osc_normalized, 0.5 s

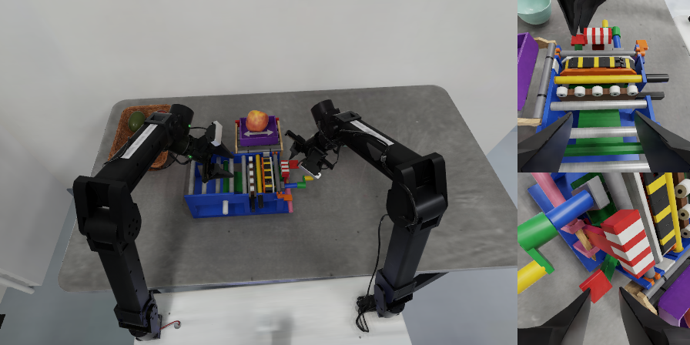R 410 -126 126, 24 42 -88, 46 74 48, 28. L 370 74 176, -3 -74 -68, -100 4 0, 61. Camera -134 23 865, 57 -4 -82, -8 -100 -1

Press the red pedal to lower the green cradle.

[0.012, -0.003, 0.001, 0.003, -0.051, -0.019, 1.00, 0.000, 0.000, 0.000, 0.000, 0.000, 0.000, -0.39]
